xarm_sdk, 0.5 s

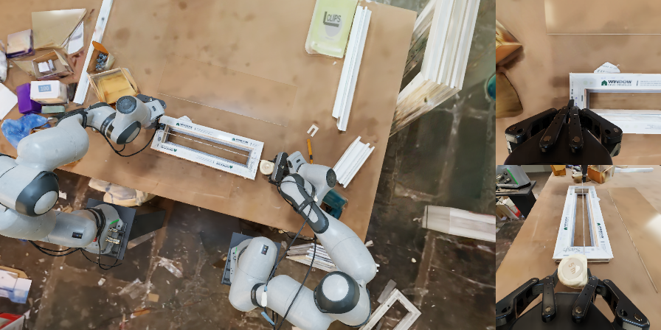R 399 -338 72, 4 62 -78, 100 -7 -1, 62. L 469 208 70, 1 0 -100, -7 -100 0, 2. Camera 254 -266 1436, 10 2 -99, 22 -97 1
right.set_servo_cartesian([398.7, -337.5, 72.0, -179.5, -38.7, 85.6])
right.set_gripper_position(590)
left.set_servo_cartesian([469.4, 207.7, 70.3, 180.0, -0.5, -3.8])
left.set_gripper_position(20)

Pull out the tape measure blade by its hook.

right.set_servo_cartesian([398.4, -343.9, 56.2, -179.6, -38.9, 85.9])
right.set_gripper_position(214)
left.set_servo_cartesian([472.4, 217.7, 57.2, 180.1, -0.9, -3.8])
left.set_gripper_position(0)
